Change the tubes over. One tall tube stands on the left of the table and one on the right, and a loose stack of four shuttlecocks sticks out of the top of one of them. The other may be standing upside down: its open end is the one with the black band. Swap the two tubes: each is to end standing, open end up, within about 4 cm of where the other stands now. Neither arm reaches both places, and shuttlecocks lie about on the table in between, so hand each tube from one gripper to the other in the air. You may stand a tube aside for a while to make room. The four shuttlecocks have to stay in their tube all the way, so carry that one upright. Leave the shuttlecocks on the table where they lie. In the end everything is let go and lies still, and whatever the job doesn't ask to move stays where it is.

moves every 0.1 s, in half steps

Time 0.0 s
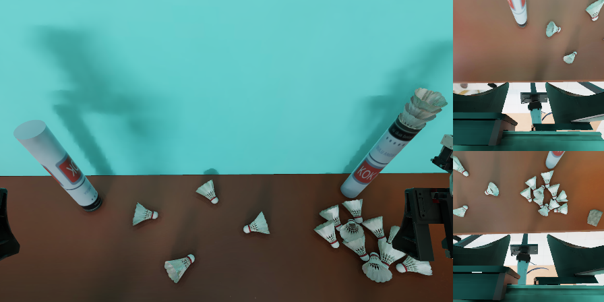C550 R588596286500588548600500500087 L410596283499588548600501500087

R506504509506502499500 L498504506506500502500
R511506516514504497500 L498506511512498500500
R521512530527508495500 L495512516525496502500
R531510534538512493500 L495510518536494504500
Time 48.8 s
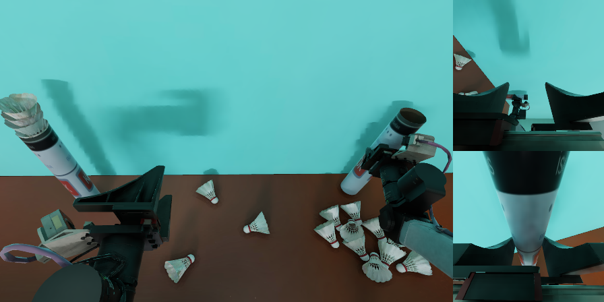C550 R618622360527498596596499473058 L476583305499500600501400500086

R499546497501500498490
R498532499
R500532500
R500536500
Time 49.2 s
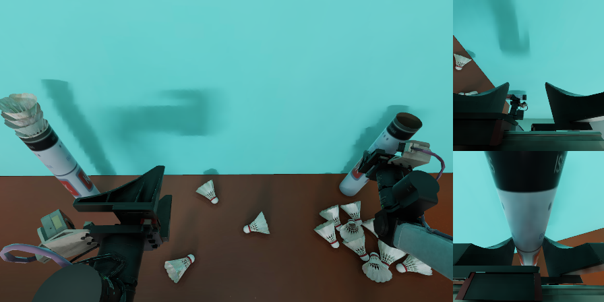C550 R618624360527493596596499473058 L476583305499500600501400500086

R499538497496500500490
R501538498493500500531
R501538498492500502531
R501534498492500502521
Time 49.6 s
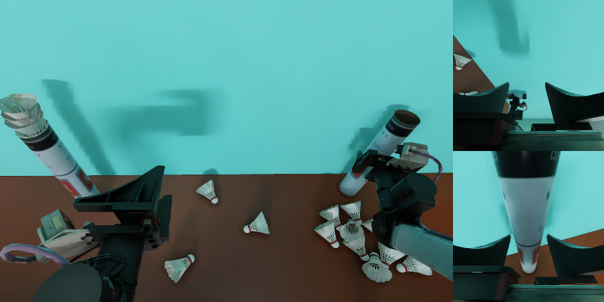C550 R618625360526492596596498474086 L476583305499500600501400500086

R501528498492500502500
R501524498492502502500
R501524498493502503500
R501524498493502503500
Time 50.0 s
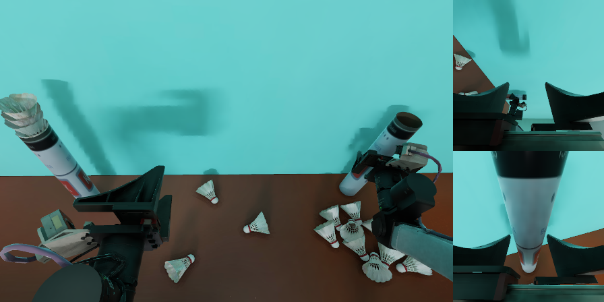C550 R618626360526493596596498474087 L476583305499500600501400500086

R499518487493502503500
R494512475493502503500
R488494452494502501500
R482460434
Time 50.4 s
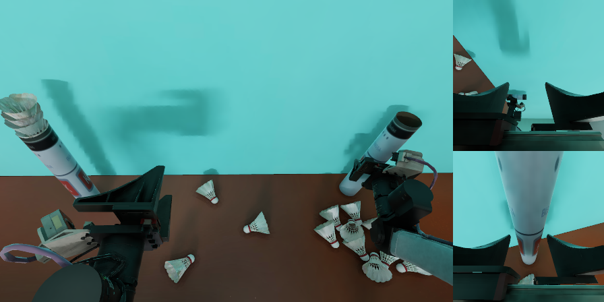C550 R617631355526498596596498474087 L476583305499500600501400500086

R480434423
R480434426
R488460445
R489482453
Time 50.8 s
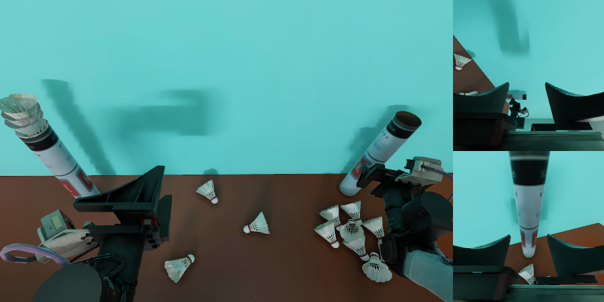C550 R614621344526494596596498474087 L476583305499500600501400500086

R490492456
R490492456
R493484462
R494486468
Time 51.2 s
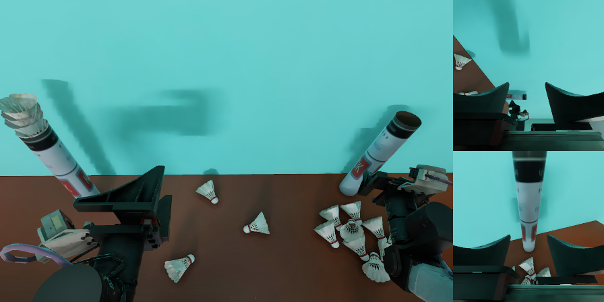C550 R612621339526495596596498474087 L476583305499500600501400500086

R495490478
R497494479
R497494479
R496492476
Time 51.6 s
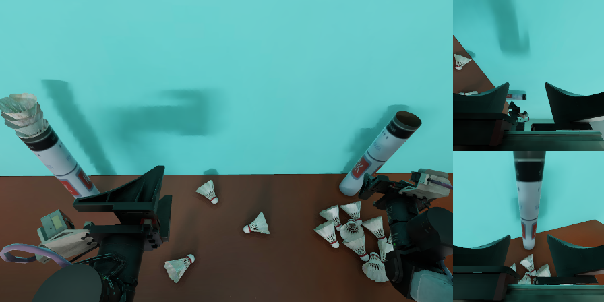C550 R611621336526495596596498474087 L476583305499500600501400500086

R496490476
R497492479
R498494485
R500496488
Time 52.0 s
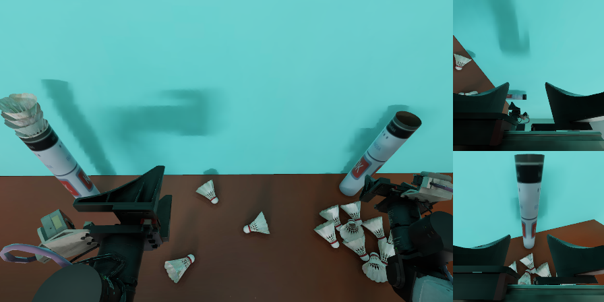C550 R611620334526495596596498474087 L476583305499500600501400500086

R499496490
R501496491
R501496491
R501496491
R501496491
R501496491
R500496493
R502494494
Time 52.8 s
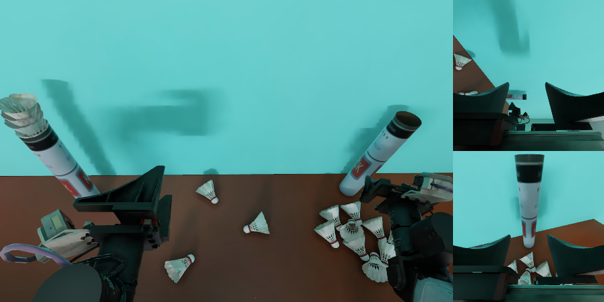C550 R611620333526495596596498474087 L476583305499500600501400500086

R502496497
hold
hold
hold
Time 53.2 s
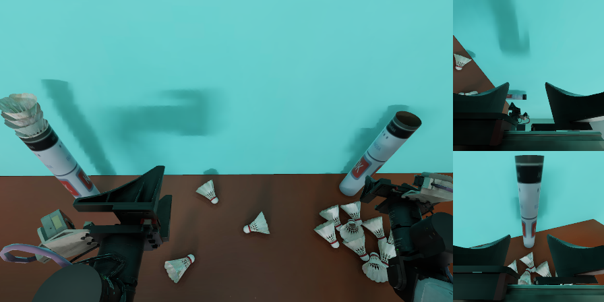C550 R611620333526495596596498474087 L476583305499500600501400500086

hold
hold
hold
hold
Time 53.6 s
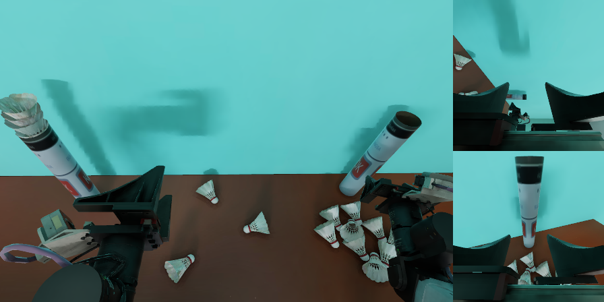C550 R611620333526495596596498474087 L476583305499500600501400500086

hold
hold
hold
hold
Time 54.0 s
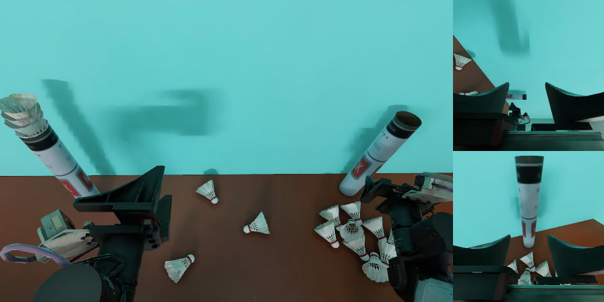C550 R611620333526495596596498474087 L476583305499500600501400500086

hold
hold
hold
hold
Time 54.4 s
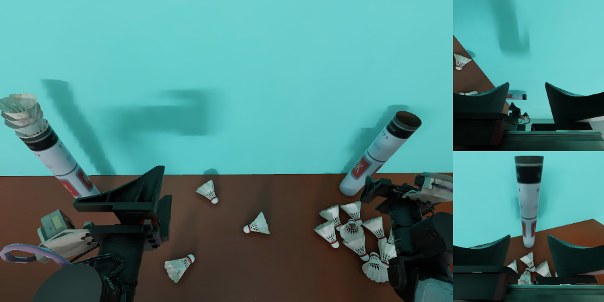C550 R611620333526495596596498473087 L476583305499500600501400500086

done
